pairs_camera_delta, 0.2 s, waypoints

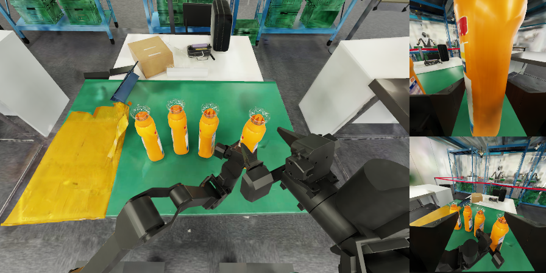R 118 7 367, -43 -64 64, 90 -35 25, 86. L 155 37 686, 51 -67 54, 86 43 -27, 59. Camera 762, 3 -57 -82

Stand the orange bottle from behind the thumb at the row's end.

R: position x=+0 y=+0 z=+0 grip=-1 | L: position x=-2 y=-2 z=+16 rotation rx=+0.0 ry=-0.8 rz=-0.5 grip=-40
